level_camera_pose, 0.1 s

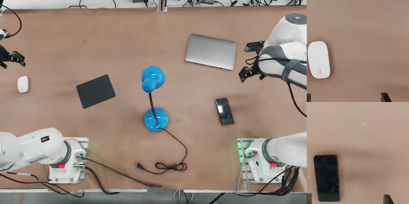R 456 824 374, 4 99 -17, 99 -2 13, 85. L -731 830 468, -4 100 -3, 99 4 16, 85. Camera 1046, -2 95 31, 100 2 0
R614706343504599483599498513085 L317708367496600497599504516085

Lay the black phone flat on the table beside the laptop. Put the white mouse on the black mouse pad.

R605719327503598483599500514085 L304721362499600499598501519085
